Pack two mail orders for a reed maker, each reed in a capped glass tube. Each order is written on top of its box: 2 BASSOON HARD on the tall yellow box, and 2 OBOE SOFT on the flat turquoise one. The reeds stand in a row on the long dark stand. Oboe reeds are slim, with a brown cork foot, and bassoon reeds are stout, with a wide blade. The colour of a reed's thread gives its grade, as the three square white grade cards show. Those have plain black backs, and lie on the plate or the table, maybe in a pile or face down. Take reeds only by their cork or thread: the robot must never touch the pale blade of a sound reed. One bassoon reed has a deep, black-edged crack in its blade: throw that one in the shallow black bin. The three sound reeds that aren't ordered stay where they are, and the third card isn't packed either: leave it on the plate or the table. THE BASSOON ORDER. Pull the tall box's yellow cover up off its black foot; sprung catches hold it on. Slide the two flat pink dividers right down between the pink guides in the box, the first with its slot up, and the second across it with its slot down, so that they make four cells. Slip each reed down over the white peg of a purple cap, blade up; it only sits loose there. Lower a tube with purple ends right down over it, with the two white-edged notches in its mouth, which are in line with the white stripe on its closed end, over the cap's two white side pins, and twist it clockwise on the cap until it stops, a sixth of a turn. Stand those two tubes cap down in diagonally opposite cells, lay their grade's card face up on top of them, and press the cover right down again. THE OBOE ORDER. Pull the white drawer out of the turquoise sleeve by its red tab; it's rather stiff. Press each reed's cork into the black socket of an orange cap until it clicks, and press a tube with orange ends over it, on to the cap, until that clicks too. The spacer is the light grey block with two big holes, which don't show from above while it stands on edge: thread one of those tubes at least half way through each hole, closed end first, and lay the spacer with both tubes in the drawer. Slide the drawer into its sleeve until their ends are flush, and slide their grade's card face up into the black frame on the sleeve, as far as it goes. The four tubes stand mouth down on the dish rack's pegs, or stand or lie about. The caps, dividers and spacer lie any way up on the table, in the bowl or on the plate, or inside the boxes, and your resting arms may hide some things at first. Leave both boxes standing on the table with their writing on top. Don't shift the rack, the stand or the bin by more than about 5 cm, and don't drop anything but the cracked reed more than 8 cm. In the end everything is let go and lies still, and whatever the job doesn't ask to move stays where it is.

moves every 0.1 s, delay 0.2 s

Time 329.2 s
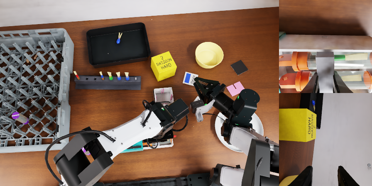C569 R546692339436518574489402514030 L511718293502600497599499516015

L503508505502499504490
L503506504502499503490
L502502503
L502499502
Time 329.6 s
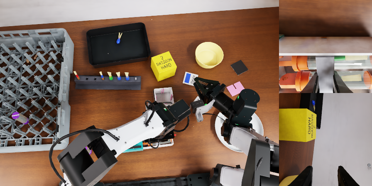C569 R546692339436518574489402514030 L511720293498600498599502517015

L502500502
hold
hold
hold
